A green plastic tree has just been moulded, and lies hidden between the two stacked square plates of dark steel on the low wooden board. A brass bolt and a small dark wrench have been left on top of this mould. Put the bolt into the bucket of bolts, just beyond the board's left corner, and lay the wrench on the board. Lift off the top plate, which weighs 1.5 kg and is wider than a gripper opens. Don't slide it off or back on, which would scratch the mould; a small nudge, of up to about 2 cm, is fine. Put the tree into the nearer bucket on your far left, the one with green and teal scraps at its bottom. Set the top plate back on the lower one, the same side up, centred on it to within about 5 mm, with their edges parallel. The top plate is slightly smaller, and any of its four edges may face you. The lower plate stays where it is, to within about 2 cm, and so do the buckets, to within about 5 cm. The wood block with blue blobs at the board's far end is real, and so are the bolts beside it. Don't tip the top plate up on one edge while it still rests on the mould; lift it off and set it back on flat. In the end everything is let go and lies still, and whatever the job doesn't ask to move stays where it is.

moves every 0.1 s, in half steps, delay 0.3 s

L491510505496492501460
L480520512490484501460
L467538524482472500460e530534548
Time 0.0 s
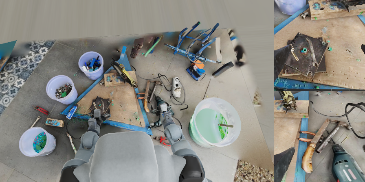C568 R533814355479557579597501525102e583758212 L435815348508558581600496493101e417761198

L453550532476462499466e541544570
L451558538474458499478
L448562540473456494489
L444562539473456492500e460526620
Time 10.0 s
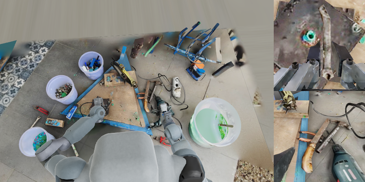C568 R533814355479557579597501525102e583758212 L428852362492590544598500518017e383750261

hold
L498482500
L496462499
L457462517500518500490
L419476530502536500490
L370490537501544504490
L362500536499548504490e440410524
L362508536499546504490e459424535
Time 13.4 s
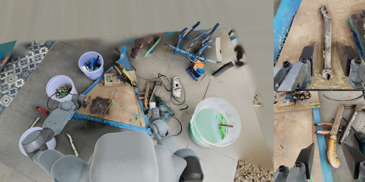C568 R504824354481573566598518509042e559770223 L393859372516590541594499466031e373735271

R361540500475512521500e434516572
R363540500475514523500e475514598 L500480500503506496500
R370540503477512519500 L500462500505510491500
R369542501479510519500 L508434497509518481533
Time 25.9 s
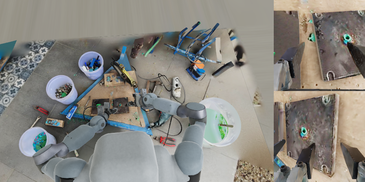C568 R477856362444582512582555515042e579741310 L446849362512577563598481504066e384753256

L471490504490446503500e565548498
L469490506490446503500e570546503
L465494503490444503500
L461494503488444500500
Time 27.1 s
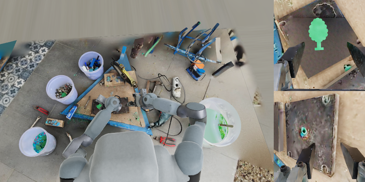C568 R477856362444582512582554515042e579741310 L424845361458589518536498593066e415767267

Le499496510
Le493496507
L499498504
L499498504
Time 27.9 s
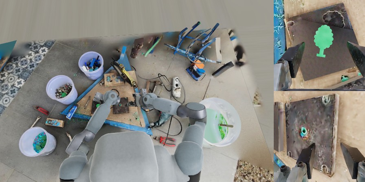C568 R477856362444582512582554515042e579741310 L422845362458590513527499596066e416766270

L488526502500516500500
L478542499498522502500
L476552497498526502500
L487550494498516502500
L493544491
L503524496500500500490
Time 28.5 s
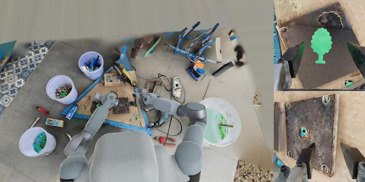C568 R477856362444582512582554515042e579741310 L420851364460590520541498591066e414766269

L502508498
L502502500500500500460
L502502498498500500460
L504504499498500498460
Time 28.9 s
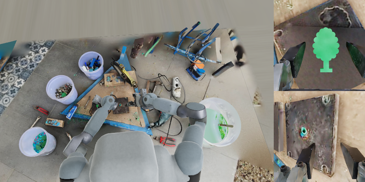C568 R477856362444582512582554515042e579741310 L418856363460589520543499590053e413766268

L504504497500500498461
L504504497500500500461
L505506495500500500461
L505506495
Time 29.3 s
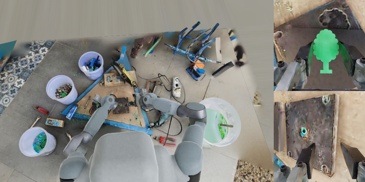C568 R477856362444582512582554515042e579741310 L418856363460589520543499590039e413766268

L505504495
L505504495
L505506495
L505506495
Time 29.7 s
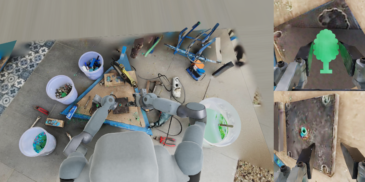C568 R477856362444582512582554515042e579741310 L418856363460589520543499590039e413766268

L505504495
L505504495e496498503
L505506495
L505504495
L503504494
L503506494
L503484494
L503464494
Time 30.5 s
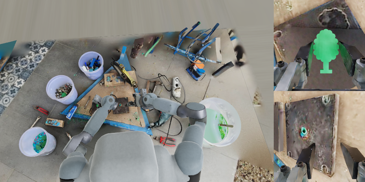C568 R477856362444582512582554515042e579741310 L418856363460589520543499590039e412766268

L478436483500500498490
L456418470501498496490
L418428449500496498490
L409444438501496496490
L395454424499494496490
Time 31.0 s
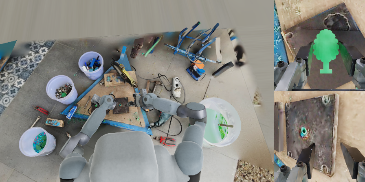C568 R477856362444582512582554515042e579741310 L413846359460590518542500591039e405764264

L395452426499494496490
L395452428500494498490
L397454426500496498490
L397454424499496496490
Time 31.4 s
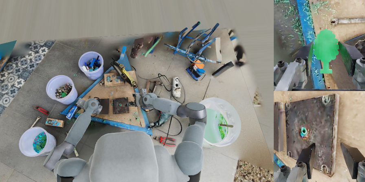C568 R477856362444582512582554515042e579741310 L393836345463591516538500592039e389757250

L393452425498494498490
L391452427500494498490
L393456423498496498490e426380434
L389456421498494498490e431364442
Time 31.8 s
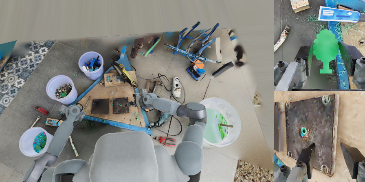C568 R477856362444582512582554515042e579741310 L372827330464592514535500594039e374743235

L387454423
L388464419498494500490
L386470416496494497490
L382480414496494497490
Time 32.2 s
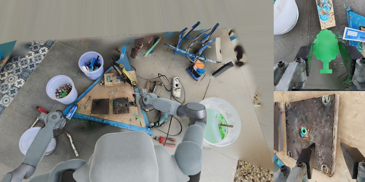C568 R477856362444582512582554515042e579741310 L349817314467594513531498595039e362720220

L378486413498492498490
L387516421498490498490
L394540431498490500490
L427576454498494500490
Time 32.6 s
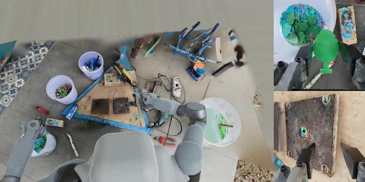C568 R477856362444582512582554515042e579741310 L327814299469595510528499596039e362711210

L456602470
L476612487e499542540
L479612493e509564541
L488610498
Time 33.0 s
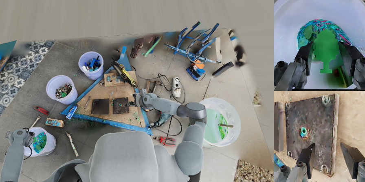C568 R477856362444582512582554515042e579741310 L315827292470595510525498597039e363715209

L490604499
L494580499
L498560498
L498530500500500500514
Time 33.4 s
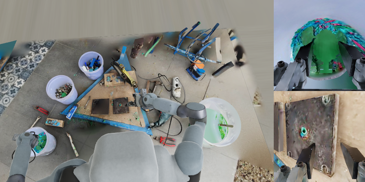C568 R477856362444582512582554515042e579741310 L311850292469595509526499597039e365726216

L500512498498500500513
L500502500500500500511
hold
hold
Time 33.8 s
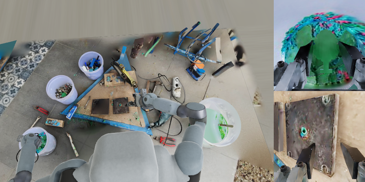C568 R477856362444582512582554515042e579741310 L311855292469595508525500597047e367731219

hold
hold
hold
hold
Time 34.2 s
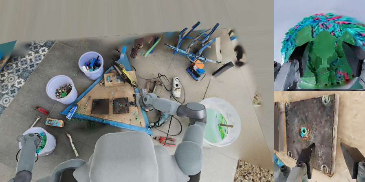C568 R477856362444582512582554515042e579741310 L311855292469595509525499597050e367730218

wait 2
L502478498
L504458499
L506414501
L510384499
L514364502
L520360503e497434449
L550376519502512502500e514468443
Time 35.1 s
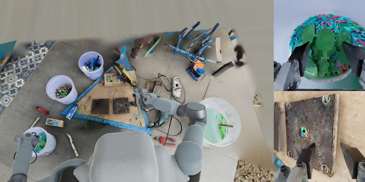C568 R477856362444582512582554515042e579741310 L312841290470595508524499597050e365722213

L578392537506518503500
L612442553508528503500
L626480567511536506500
L639512565512540504506
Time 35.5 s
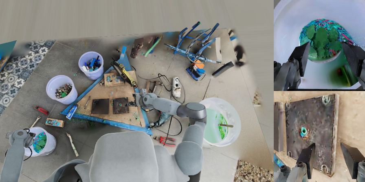C568 R477856362444582512582554515042e579741310 L321816293469594511530499595050e364711205

L639524561510538503506e496510516
L635532562510538503505e490514533
L634534568510538501500
L631540564510536501500
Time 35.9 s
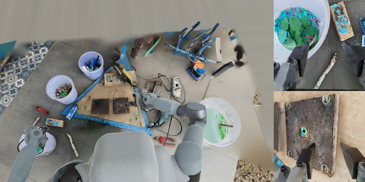C568 R477856362444582512582554515042e579741310 L348816308469591528556493583055e364711205

L629542563510536501500
L629544561510538499500
L629542565512536500500e529588522
L627544563510534497500e540596519
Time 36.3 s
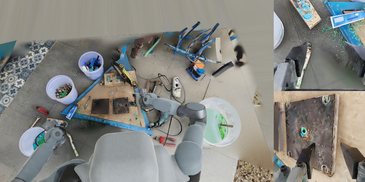C568 R477856362444582512582554515041e579741310 L373824321476587543575489565056e364719213

L629544563510534497500
L621540564510534497500
L623544561511536495500
L619544564510536497500
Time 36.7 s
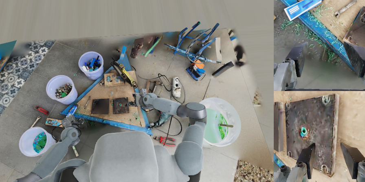C568 R477856362444582512582554515041e579741310 L398832334489583555589484542056e370734219

L619546560508534497500
L621544562509534495500e548564549
L617544562509534495500e549558553
L609544559509532495500
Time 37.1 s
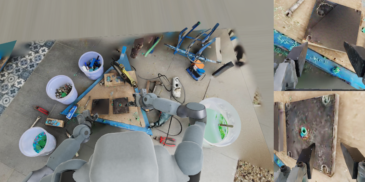C568 R477856362444582512582554515041e579741310 L424839347507578562596479517056e378747227

L603542558509530495500
L575534544504522497500
L550524531502516498500
L518514515502508500500
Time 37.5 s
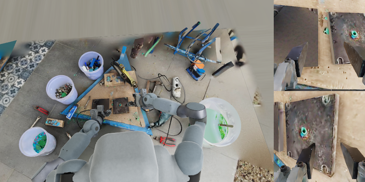C568 R477856362444582512582554515041e579741310 L447847359524573564596474493056e385756237

L503506504
L496504499
hold
hold
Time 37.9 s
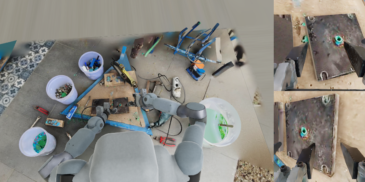C568 R477856362444582512582554515041e578741311 L451849362528572563596474488056e389759242

R495502505500496500500 L502520500
R491502509500490500500 L504536501
R491500509502492498500 L508544497
R497500508 L506542499
R494502499 L510524501
R486500498e488492513 L512508502
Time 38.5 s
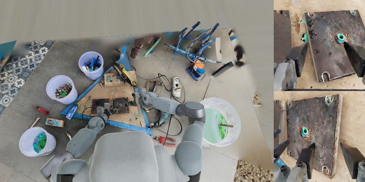C568 R475856364443582510582554519041e577741312 L452854362528572563596474488056e391760243

R476492495499500504500e488490513 L520496501500502498500
R473486494499498506500 L529492498501504496500
R463480491499496508500 L541486497501506492500
R449472489499496510500 L553482497501506490500
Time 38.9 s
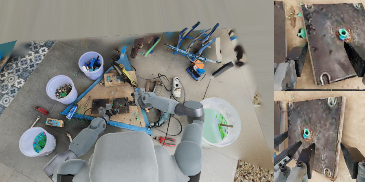C568 R474856363443582510582554519041e576740313 L453857362527572563596474488056e393761244

R451474489499496510500 L553482499501506490500
R441468488498496514500 L561478500501506490500
R433462487498496516500 L566474501504508488500
R429460487500496516500 L570472501504508486500
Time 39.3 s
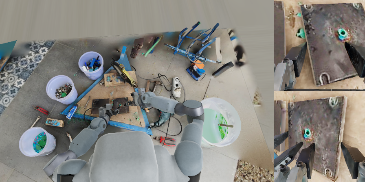C568 R474856363444582510582554519043e575739313 L454857362528572563596474488059e393761244

R427454488500496516500 L572466504504508486500
R425448488500496516500e486488514 L574460504504508484500
R427440488498496516500e492484517 L572452504504508484506
R427432486500494516500 L570442503506508487500
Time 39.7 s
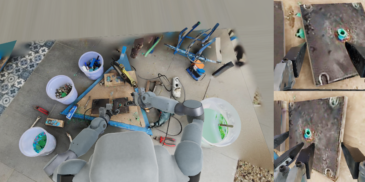C568 R474856363443582510582554519044e575739314 L454857362528573563596474488060e393761244

R425438484500494518500 L570450503506508487500
R426448482498496518500 L570460501504508486500
R426454482498496518500 L570466501504508486500
R426454482498494518500 L570466501504508486500
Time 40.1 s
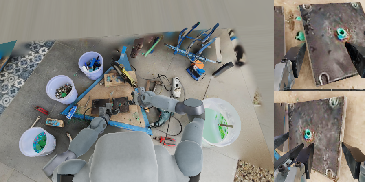C568 R474853364444582511582554519045e576737315 L454854362527572563596474488061e392761244

R426454482498494518500 L570466501504508484500
R427454484498494518500 L570466501504508484500
R427454484500496518500 L570466503504508486500
R425452486500496518500 L570466503504510486500
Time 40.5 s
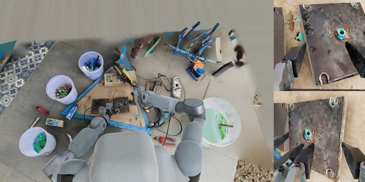C568 R474853364444582510582554519045e576737315 L454854362527573563596474488061e392761244

R425454484500496516500 L570466503504510486500
R425454484498494516500 L570466503506508485500e514508498
R425454484498494518500 L570466503506508485500e514510498
R427454486498496518500 L570468503504508486500
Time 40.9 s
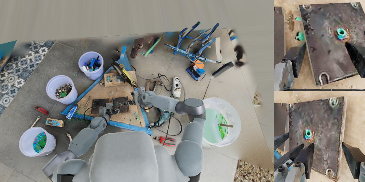C568 R474853364444582511582554519045e576737315 L454854362528573563596474488061e392761244

R427454486500496518500 L570468503504508486500
R427456486500496516500 L572466504504508486500
R427456486500496516500 L572466504504508486500
R427456484498494516500 L572468504504508486500
